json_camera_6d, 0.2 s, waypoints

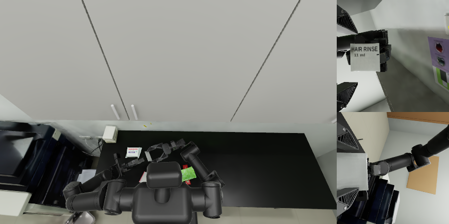R -137 307 1196, -92 36 -14, -39 -87 32, 70. L -190 337 1211, 87 -46 -18, -29 -18 -94, 87. Camera 1403, -1 -55 -83
{"right": {"position": [-0.137, 0.307, 1.196], "rotation": [0.006, -0.346, -0.938, -0.389, -0.865, 0.317], "gripper": 0.070}, "left": {"position": [-0.190, 0.337, 1.211], "rotation": [-0.398, -0.869, 0.292, -0.293, -0.181, -0.939], "gripper": 0.087}}

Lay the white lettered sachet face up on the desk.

{"right": {"position": [-0.137, 0.308, 1.196], "rotation": [0.005, -0.346, -0.938, -0.392, -0.864, 0.316], "gripper": 0.060}, "left": {"position": [-0.142, 0.314, 1.203], "rotation": [-0.398, -0.870, 0.292, -0.297, -0.180, -0.938], "gripper": 0.086}}
